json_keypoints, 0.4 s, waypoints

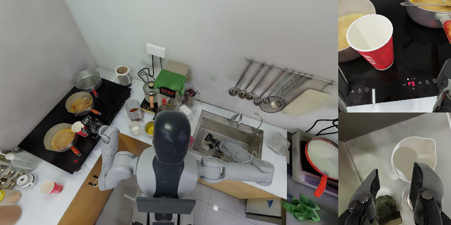R 305 -368 -4, 43 41 -80, 77 -63 9, 39. L 311 593 267, 40 86 -33, 89 -45 -9, 111. Camera -168 8 1314, 50 -1 -86, 3 -100 3
{"right": {"points": [252.7, -417.2, 92.4, 281.9, -348.9, -6.4, 327.7, -386.5, -0.9]}, "left": {"points": [262.9, 489.8, 306.6, 368.9, 563.3, 261.5, 252.8, 621.9, 273.1]}}

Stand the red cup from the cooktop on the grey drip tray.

{"right": {"points": [253.3, -417.7, 92.5, 281.3, -348.9, -6.5, 328.2, -386.7, -1.0]}, "left": {"points": [238.6, 498.2, 306.8, 338.0, 581.8, 265.2, 217.9, 629.6, 276.5]}}
